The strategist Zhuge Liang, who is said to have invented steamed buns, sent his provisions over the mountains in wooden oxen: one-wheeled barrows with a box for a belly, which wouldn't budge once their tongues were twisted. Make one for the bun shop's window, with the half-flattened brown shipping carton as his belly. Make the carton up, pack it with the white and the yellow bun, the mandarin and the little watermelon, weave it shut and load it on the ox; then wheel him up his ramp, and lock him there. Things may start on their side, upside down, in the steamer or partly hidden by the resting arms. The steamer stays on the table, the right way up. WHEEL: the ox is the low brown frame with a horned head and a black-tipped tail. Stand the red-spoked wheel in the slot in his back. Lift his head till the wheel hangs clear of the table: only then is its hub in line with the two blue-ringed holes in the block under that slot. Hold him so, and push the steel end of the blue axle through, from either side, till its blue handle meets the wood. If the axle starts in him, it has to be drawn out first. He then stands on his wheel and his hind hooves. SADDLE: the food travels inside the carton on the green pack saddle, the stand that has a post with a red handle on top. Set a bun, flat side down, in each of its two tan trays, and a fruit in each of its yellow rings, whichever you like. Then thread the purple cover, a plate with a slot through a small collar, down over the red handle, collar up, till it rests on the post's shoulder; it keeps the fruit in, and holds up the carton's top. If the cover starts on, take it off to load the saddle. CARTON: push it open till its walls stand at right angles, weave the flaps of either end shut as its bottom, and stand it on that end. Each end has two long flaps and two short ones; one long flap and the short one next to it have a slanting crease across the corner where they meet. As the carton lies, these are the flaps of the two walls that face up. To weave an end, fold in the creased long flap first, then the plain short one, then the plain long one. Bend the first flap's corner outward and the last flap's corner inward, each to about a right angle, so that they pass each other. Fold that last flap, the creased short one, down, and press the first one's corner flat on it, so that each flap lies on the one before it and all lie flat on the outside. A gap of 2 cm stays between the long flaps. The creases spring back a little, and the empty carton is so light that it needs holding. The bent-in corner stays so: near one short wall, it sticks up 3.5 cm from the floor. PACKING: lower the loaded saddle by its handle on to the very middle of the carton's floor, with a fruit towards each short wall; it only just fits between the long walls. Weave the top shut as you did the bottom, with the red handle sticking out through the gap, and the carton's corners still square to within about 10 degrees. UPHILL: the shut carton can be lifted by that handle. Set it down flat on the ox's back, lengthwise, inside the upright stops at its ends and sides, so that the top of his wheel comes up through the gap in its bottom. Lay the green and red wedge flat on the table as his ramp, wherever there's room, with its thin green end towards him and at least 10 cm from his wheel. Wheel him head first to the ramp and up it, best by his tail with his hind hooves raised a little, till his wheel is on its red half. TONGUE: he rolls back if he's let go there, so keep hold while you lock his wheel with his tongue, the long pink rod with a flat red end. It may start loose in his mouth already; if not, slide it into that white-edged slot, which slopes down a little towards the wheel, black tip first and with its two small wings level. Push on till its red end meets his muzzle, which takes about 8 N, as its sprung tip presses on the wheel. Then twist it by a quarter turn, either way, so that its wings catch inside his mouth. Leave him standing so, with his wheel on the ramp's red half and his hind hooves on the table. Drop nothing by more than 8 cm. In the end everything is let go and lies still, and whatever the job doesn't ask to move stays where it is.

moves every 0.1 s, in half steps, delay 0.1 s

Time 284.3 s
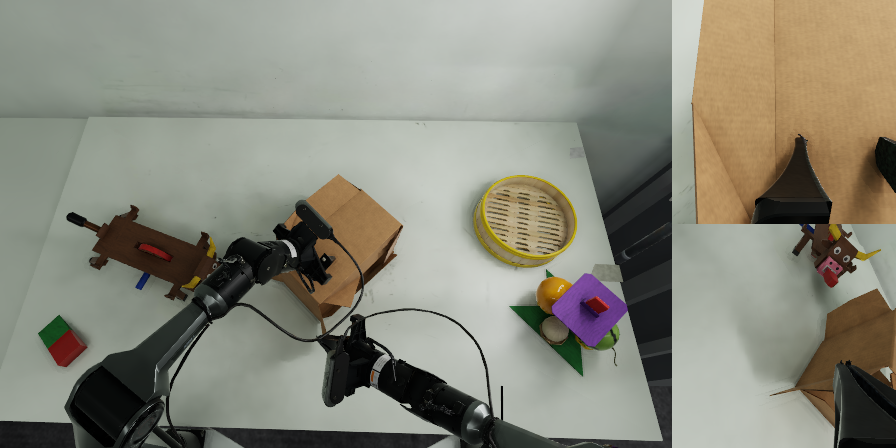C565 R489702283429552546514446583000 L490699326543582539566501425054

R495504497 L495522489492500504500
R497504498 L495524489492500504500
R498504499 L495524489492500504500
R498504499 L495524489492500504500
R498504499 L494522491492500504500
R498504499 L494522491492500504500
L495522489492500504500
L496524488492500504500
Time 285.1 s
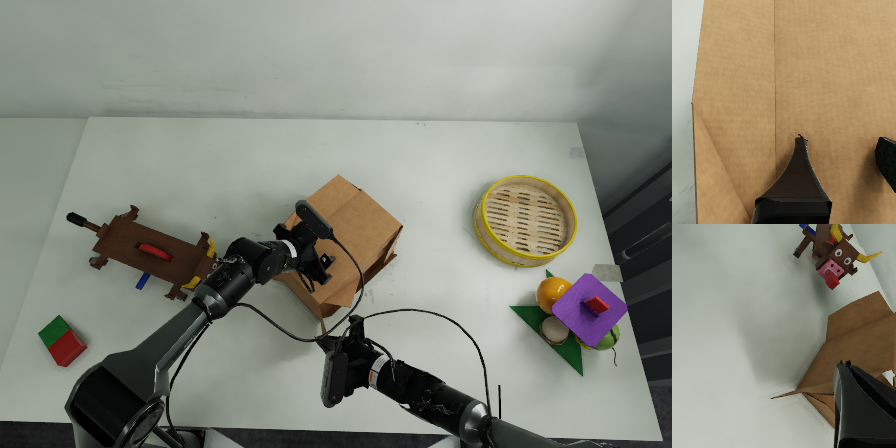C565 R489702283428552546514446583000 L490699326543582539566501425054

R493510507 L495524489492500504500
R487520515 L495524489492500504500
R507520522500506500500 L495522489492500504500
R529514528500512500500 L495524489492500504500
R554508535500518500500 L495522489492500504500
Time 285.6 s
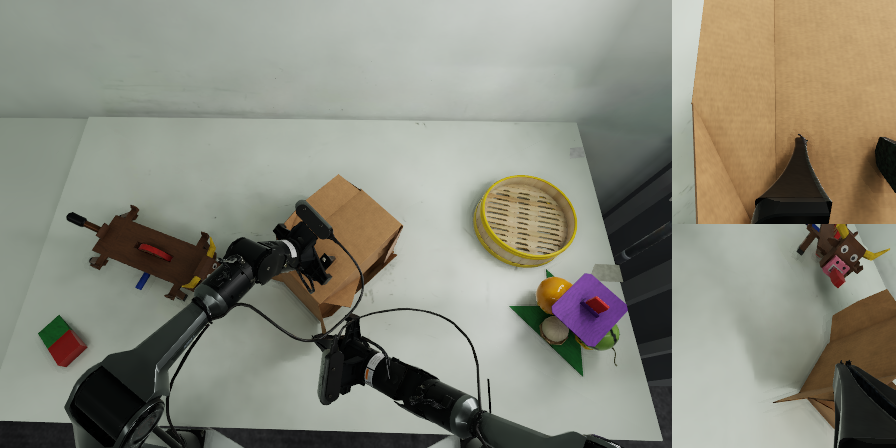C565 R488705285429552547515446583000 L490699326543582539566501425054

R569510538498522499500 L495524489492500504500
R564508542498524499500 L495524489492500504500
R555506543500522500500 L495522489492500504500
R535514541500516500500 L495522489492500504500
R520524538500512500500 L494522491492500504500
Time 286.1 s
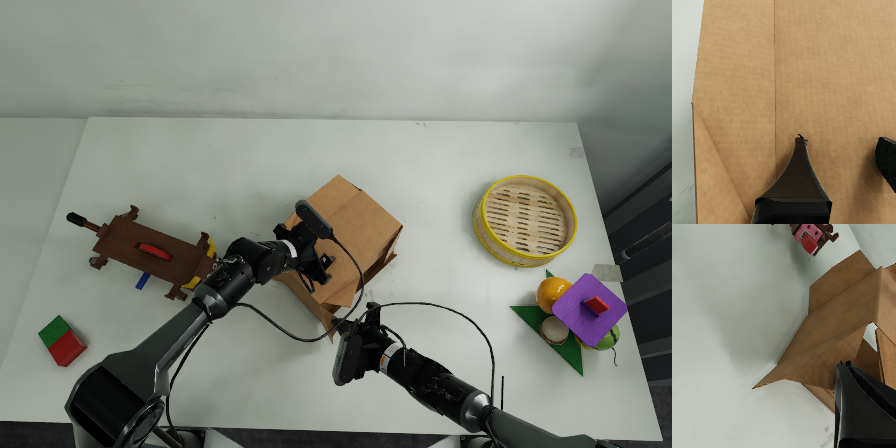C565 R498706293436552556525445580000 L490699326543582539566501425054

R503532527498508499500 L495524489492500504500
R494536520 L495524489492500504500
R495524514 L495524489492500504500
R499510509 L495524489492500504500
R499502504 L495522489492500504500
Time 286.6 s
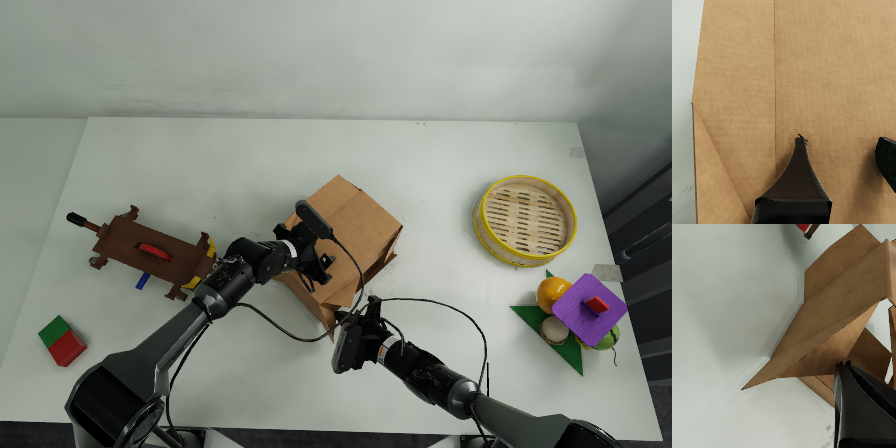C565 R498712297438553558527446579000 L490699326543582539566501425054

R508494498 L495522489492500504500
R513488495 L495522489492500504500
R517486493 L495524489492500504500
R517490493 L495524489492500504500
R520496492 L495524489492500504500
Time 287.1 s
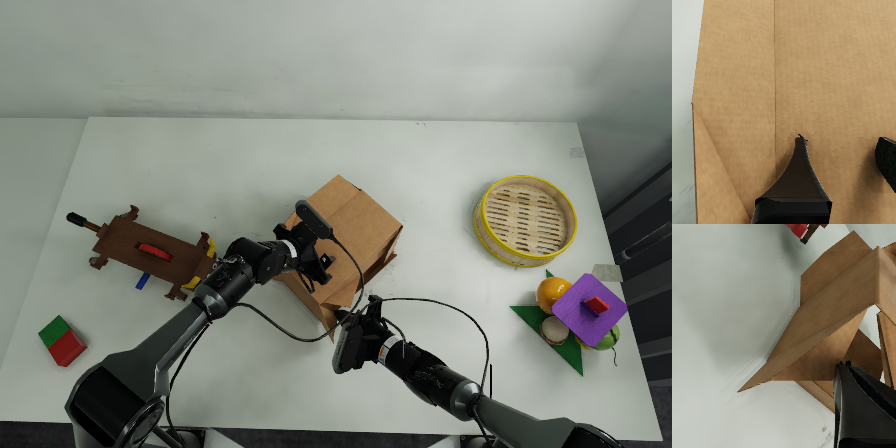C565 R498709297437551558528445579000 L490699326543582539566501425054

R522498489 L495522489492500504500
R525496488 L495522489492500504500
R525496488 L495522489492500504500
R521498490 L495524489492500504500
R517502493 L495524489492500504500
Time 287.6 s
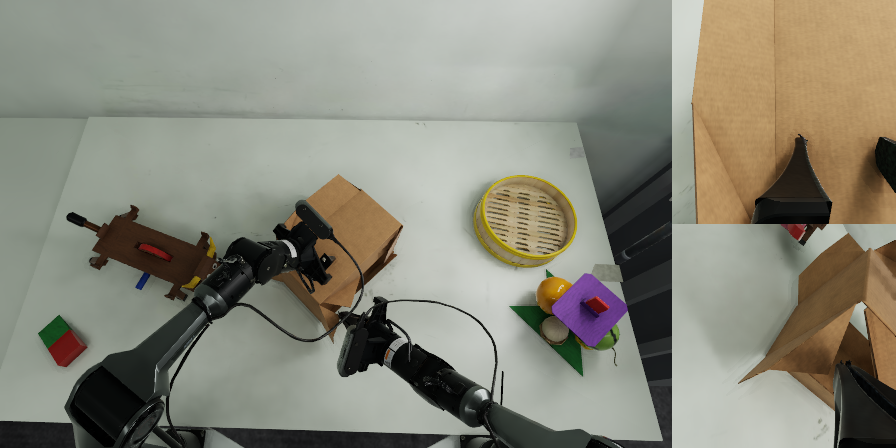C565 R500708295437552558528445579000 L490699326543582539566501425054

R515504496 L495524489492500504500
R514506497 L494522491492500504500
R512506496 L494522491492500504500
R512504496 L495524489492500504500
R512504496 L495524489491500506500
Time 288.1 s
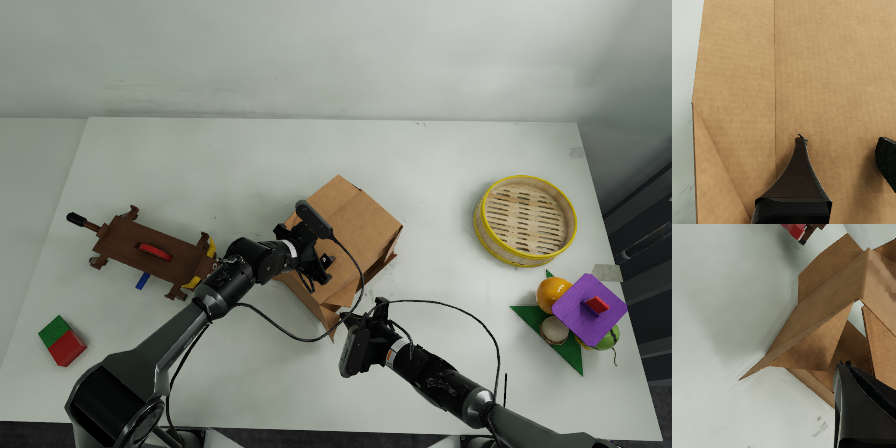C565 R501707295437552558528445579000 L490699326543582539566501425054

R512504496 L495524489492500504500
R512504496 L494526488491500506500
R512506496 L494526488491500506500
R509506497 L494524488492500504500
R506504499 L494526488491500506500
L494524488491500506500
L495524489492500504500
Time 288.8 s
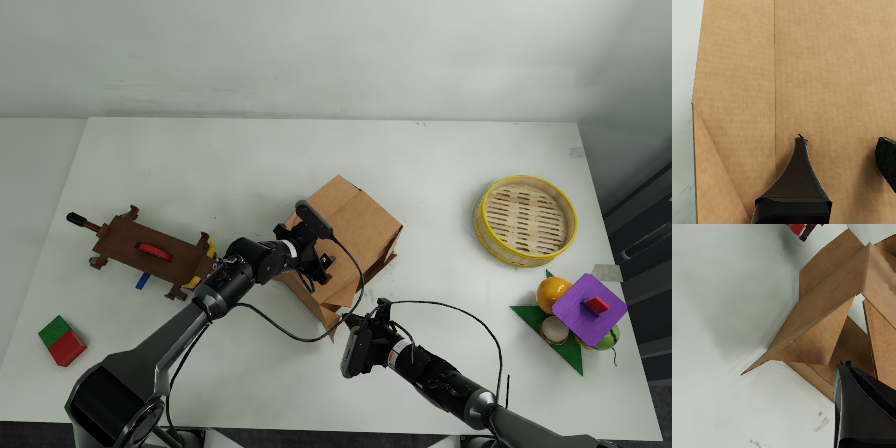C565 R502708295438553558528446579000 L490699326543582539566501425054

L494526488491500506500
L494526488491500506500
L494524488492500504500
L492526490491500506500
L492524490492500504500
L495524489492500504500
L495524489491500506500
L495522489492500504500
L494526488492500504500
R498500496498502503500 L494526488491500506500
R495500494495504507500 L495524489492500504500
R490502486491508513500 L495522489492500504500
R485502483488512521500 L495524489492500504500
R480500476483516527500 L495524489492500504500
R477500474481520531500 L495524489492500504500
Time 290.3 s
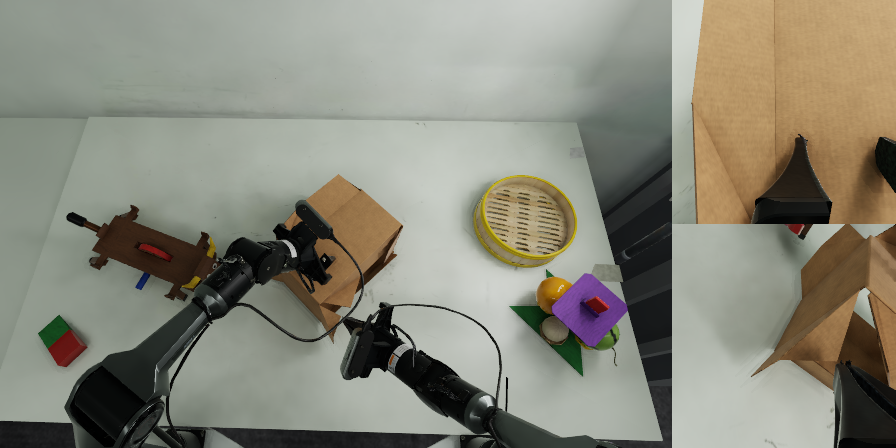C565 R501709292437552558537454581000 L490699326543582539566501425054

R476504471479524534500 L495522489492500504500
R478506472478526536500 L494522491492500504500
R479508474476526535500 L495522489492500504500
R479510474476526535500 L495524489492500504500
R478512475477526533500 L495524489492500504500
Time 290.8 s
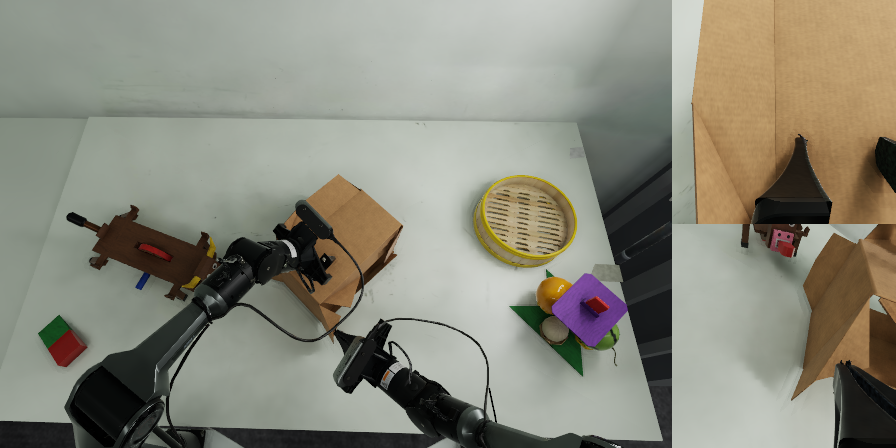C565 R496710285435546561558478579000 L490699326543582539566501425054

R479514478480526530500 L495524489492500504500
R480518486483522525500 L495524489492500504500
R481524492485518521500 L495522489492500504500
R477540506491512513500 L495522489492500504500
R473552515496508509500 L495522489492500504500
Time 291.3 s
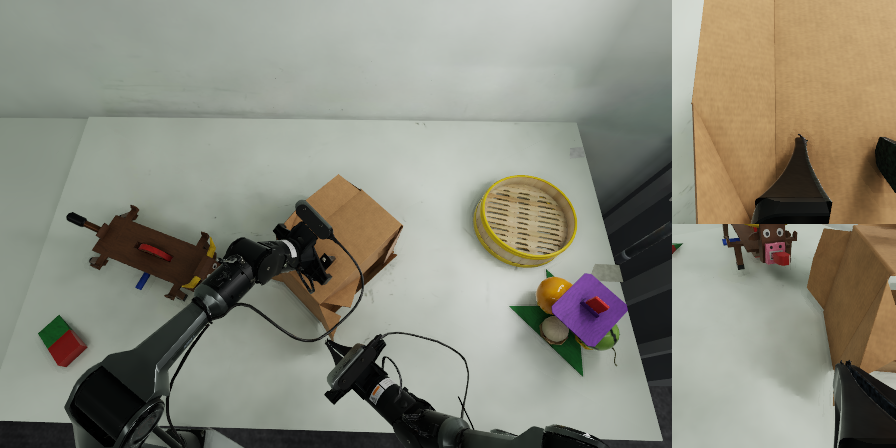C565 R493714282437544564571499571000 L490699326543582539566501425054

R471552521 L495524489492500504500
R470540523 L495524489492500504500
R489522529504498505500 L495522489492500504500
R509510536 L495522489492500504500
R528502541 L495524489492500504500
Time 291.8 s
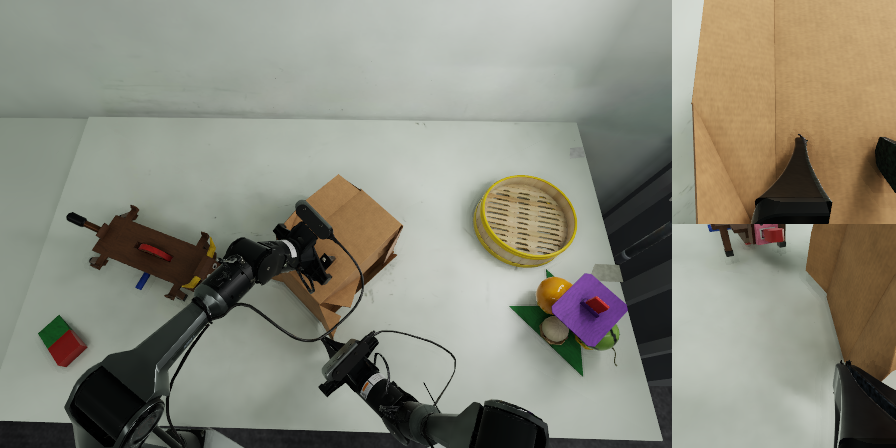C565 R491723287437543564572501570000 L490699326543582539566501425054

R544504542 L495524489492500504500
R544506550 L495524489492500504500
R536504557 L494522491492500504500
R517504563 L494522491492500504500
R504504568 L495522489492500504500
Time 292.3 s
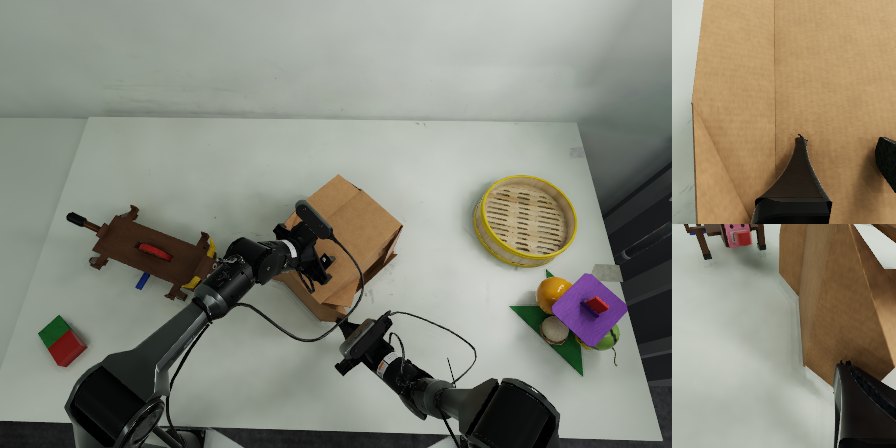C565 R498724296436543563570500571000 L490699326543581539566501425054

R492502568 L495526487491500506500
R487500561 L495526487491500506500
R489500541 L494524488491500506500
R493498524 L494524488491500506500
R504496505 L494526488491500506500
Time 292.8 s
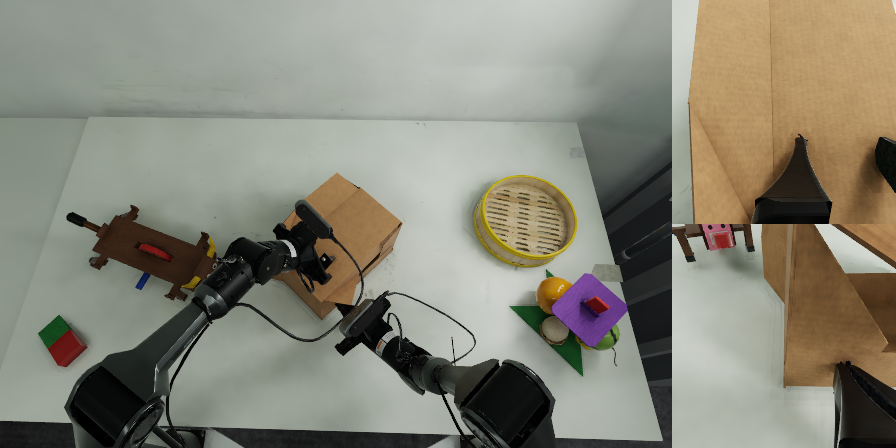C565 R498725305436544563571501571000 L490699326543581539566501425054

R513494495 L494526488491500506500
R524486483 L494526488491500506500
R531478473 L494526488491500506500
R530456470 L494526488491500506500
R529440469 L494526488491500506500
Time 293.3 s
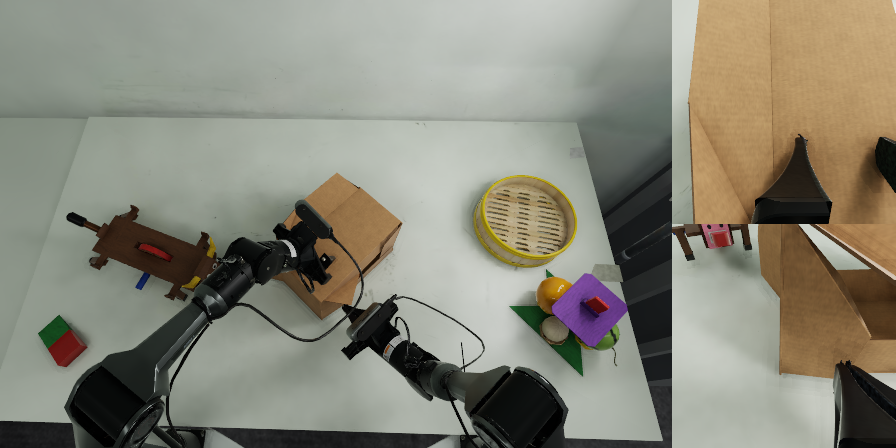C565 R502721301437543564572501570000 L490699326543581539566501425054

R529432469 L494526488491500506500
R532436468 L494526488491500506500
R533440467 L494526488491500506500
R532442468 L494526488491500506500
R520464478 L494526488491500506500
